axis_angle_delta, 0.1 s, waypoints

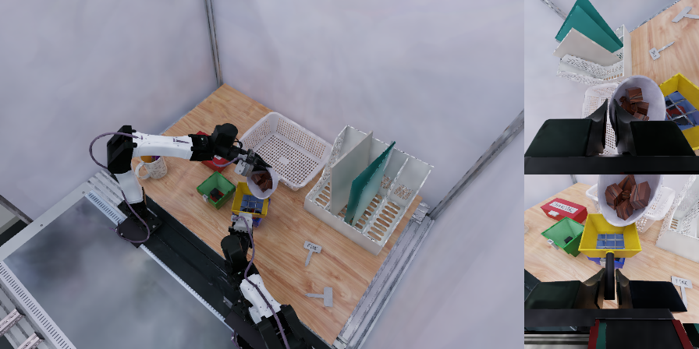R 194 -87 130, 84 48 -24, 50 -87 1, 17. L 369 -42 247, 32 -90 -30, -77 -6 -64, 7. Camera -169 -454 1235, 43 35 -84, 63 -78 0

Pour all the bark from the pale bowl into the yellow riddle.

right position: -0.1 0.0 -0.1; rotation: 0.11 0.69 0.71 0.5; gripper: 0.0
left position: -1.2 0.0 3.1; rotation: -0.22 -0.98 0.03 16.3; gripper: 0.0
